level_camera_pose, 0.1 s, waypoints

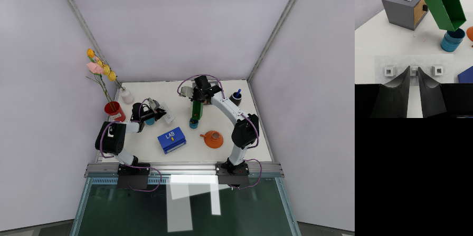R 109 767 591, -32 79 53, -18 49 -85, 3. L -118 836 530, 84 18 51, 52 0 -86, 16. Camera 962, -3 87 50, 100 3 0
R527692398468579553482549415003 L471709382584518551552500414016

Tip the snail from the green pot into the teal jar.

R528687397469578555484553417000 L471709382585518550551500414000
